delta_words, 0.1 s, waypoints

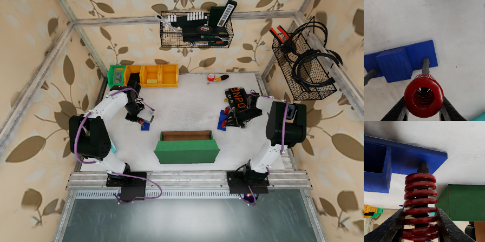R 226 776 413, -71 71 1, 1 2 -100, 30. L -261 725 418, 0 100 5, -27 4 -96, 28. Camera 840, -3 87 49, 100 4 0

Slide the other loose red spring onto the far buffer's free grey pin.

R right 3 down 12 away 4 cw 1 close 30 L right 1 tipaway 0 close 28
